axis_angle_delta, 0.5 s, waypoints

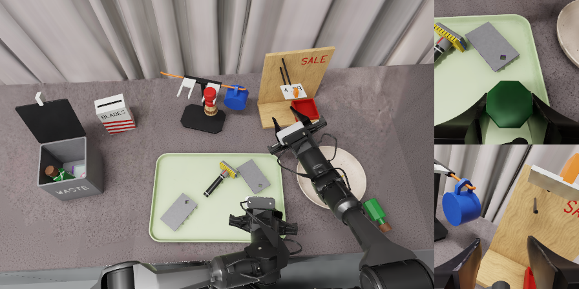R 453 -190 156, 94 32 -11, 34 -86 37, 48. L 216 -117 73, 64 -13 -76, -17 -99 3, 36. Camera 17 -8 848, 46 0 -89, -3 -100 -2

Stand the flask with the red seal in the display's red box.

right position: -1.7 1.5 0.8; rotation: 0.86 0.50 -0.10 24.2; gripper: 4.8
left position: 1.2 -0.1 3.0; rotation: -0.98 0.17 0.04 22.2; gripper: 2.5
